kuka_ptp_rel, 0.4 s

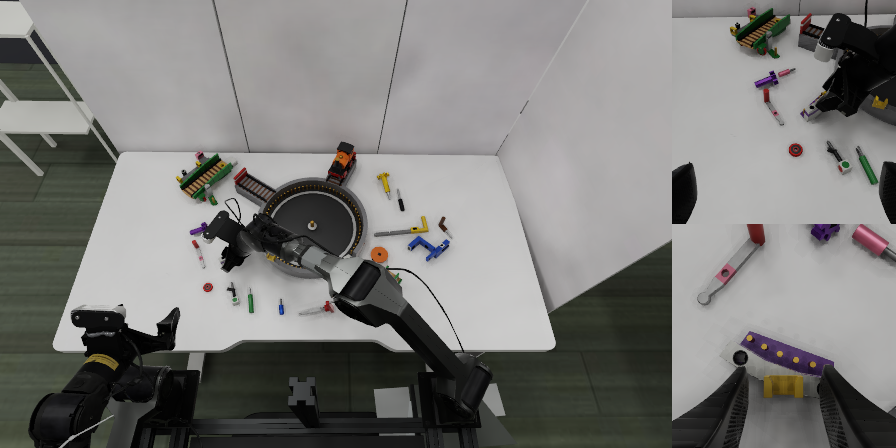R joints 55 146 -125 5 45 -12, 333 206 47, 21 46 -86, 91 -42 0, 40. L joints -2 0 -26 -1 62 -1, 111 298 227, 83 -6 -56, -4 -100 4, 99. Camera -106 -36 939, 51 -2 -86, 1 -100 3

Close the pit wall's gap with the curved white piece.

R: PTP_REL {A1 0.01, A2 0.03, A3 -0.15, A4 0.04, A5 -0.12, A6 -0.07}
R: GRIP(0.0)
